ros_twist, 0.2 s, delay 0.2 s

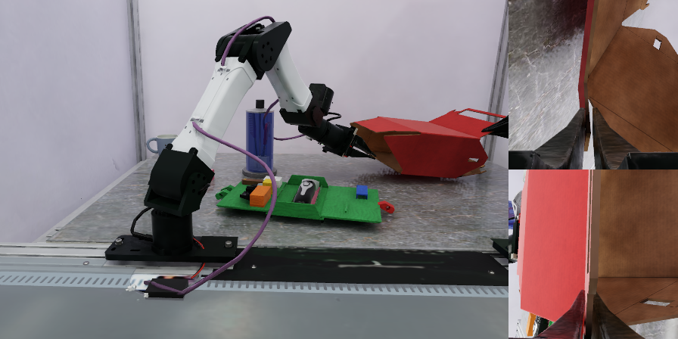R 414 -388 145, 71 68 -21, 10 -39 -92, 2. L 429 -104 73, 35 -82 -46, 18 -42 89, 4. Camera -551 157 300, 96 4 -26, 4 -100 0

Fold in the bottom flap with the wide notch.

right_twist: {linear: {x: 0.000, y: 0.000, z: 0.002}, angular: {x: -0.01, y: 0.01, z: 0.01}}
right_gripper: {position: 0.000}
left_twist: {linear: {x: -0.011, y: -0.009, z: -0.022}, angular: {x: -0.02, y: -0.01, z: -0.03}}
left_gripper: {position: 0.000}
